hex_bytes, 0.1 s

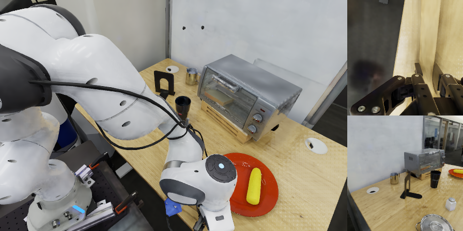R 104 718 200, 0 100 -2, 58 2 82, 20. Camera 732, 0 71 70, 100 0 0

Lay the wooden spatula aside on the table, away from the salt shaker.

8008008007FC8067FDFF8
